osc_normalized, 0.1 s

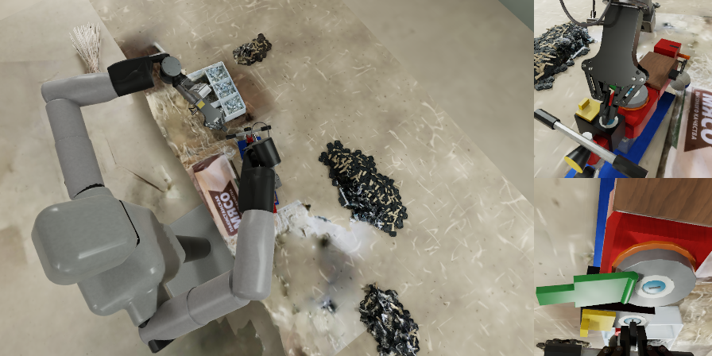R 496 111 141, 9 48 -87, -99 17 0, 7. L 446 222 149, 21 -79 -58, -97 -26 0, 0. Camera 336 -203 1046, 15 20 -97, 83 -56 1

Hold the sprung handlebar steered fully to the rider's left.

[0.000, 0.000, 0.000, 0.000, 0.000, 0.000, 1.00, -0.014, -0.045, -0.006, 0.000, 0.000, 0.000, 1.00]
